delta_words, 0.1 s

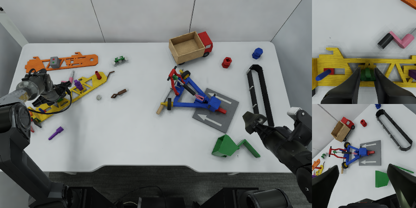R 274 587 191, -11 70 71, 80 49 -36, 90. L -413 813 385, -15 97 21, 80 0 60, 24. Camera 847, -2 92 40, 100 2 0

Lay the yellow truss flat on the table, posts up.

R right 0 tipaway 0 open 1 L right 22 up 46 near 9 tipaway 2 cw 1 tipleft 1 close 24
